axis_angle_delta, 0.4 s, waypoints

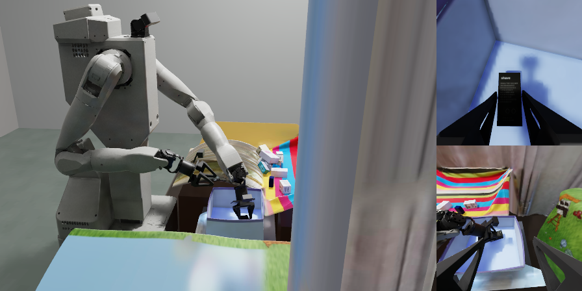R 443 -256 163, 92 -2 -38, -2 -100 0, 89. L 587 -176 -72, 19 -56 -80, -95 -31 -1, 46. Camera 622 -1756 866, -10 93 -34, 99 10 0

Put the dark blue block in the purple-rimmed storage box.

right position: 0.0 0.0 0.0
left position: 0.0 -0.3 0.1; rotation: -0.86 0.51 0.09 0.5; gripper: 5.8
